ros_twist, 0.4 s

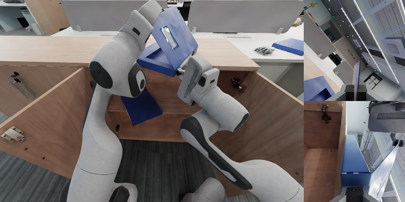R 375 -56 905, 81 58 11, -8 -7 99, 0. L 431 82 1063, 93 -33 18, -34 -54 77, 4. Camera -59 38 1168, 70 4 -71, 5 -100 0

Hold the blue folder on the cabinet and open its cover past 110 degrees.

right_twist: {linear: {x: -0.001, y: -0.003, z: 0.000}, angular: {x: 0.00, y: 0.00, z: 0.00}}
right_gripper: {position: 0.000}
left_twist: {linear: {x: 0.036, y: 0.049, z: -0.094}, angular: {x: -0.43, y: 0.27, z: -0.01}}
left_gripper: {position: 0.000}
